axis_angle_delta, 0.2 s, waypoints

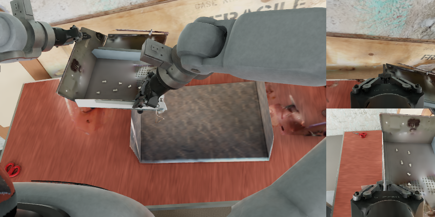R 373 26 248, 4 67 -74, 100 -1 4, 7. L 604 204 284, 69 -20 -70, 1 -96 28, 2. Camera -5 -206 857, 50 21 -84, 11 -98 -18

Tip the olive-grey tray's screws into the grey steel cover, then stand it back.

right position: -0.4 -4.9 -1.2; rotation: 0.56 0.01 -0.83 1.8; gripper: 0.0
left position: 0.0 -5.5 -0.6; rotation: 0.63 -0.04 -0.78 2.5; gripper: 0.0
